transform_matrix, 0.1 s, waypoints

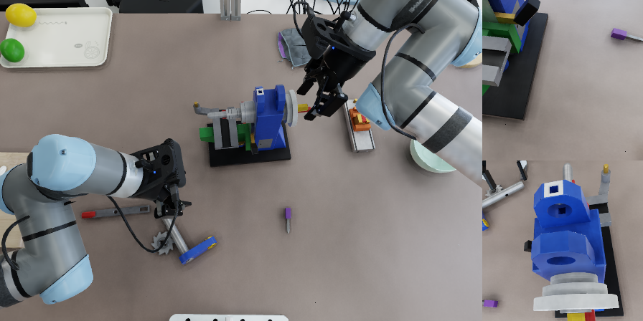R 559 -166 177, -24 40 -88, 97 9 -22, 73. L 390 102 96, 10 -43 -90, -98 -22 0, 72. Camera 211 -16 774, 34 -2 -94, 0 -100 1
right matrix: 0.006 0.971 -0.239 0.559 0.911 0.093 0.401 -0.166 0.411 -0.220 -0.885 0.177; gripper: 0.073
left matrix: 0.197 -0.975 0.100 0.390 -0.876 -0.221 -0.429 0.102 0.441 -0.003 -0.898 0.096; gripper: 0.072

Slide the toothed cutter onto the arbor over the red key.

right matrix: 0.001 0.974 -0.228 0.559 0.913 0.092 0.398 -0.165 0.408 -0.209 -0.889 0.178; gripper: 0.072
left matrix: 0.212 -0.969 0.130 0.312 -0.851 -0.249 -0.462 0.161 0.480 -0.013 -0.877 0.050
